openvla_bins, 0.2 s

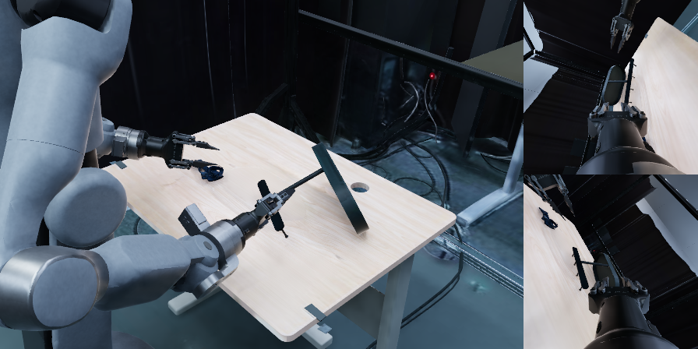R 51 48 1147, 61 -38 70, 44 -57 -70, 41. L -119 -45 1360, 99 16 4, -17 96 24, 37. Camera 816, 0 -85 -53

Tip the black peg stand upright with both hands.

134 125 131 124 134 108 101 140 130 125 153 142 131 91
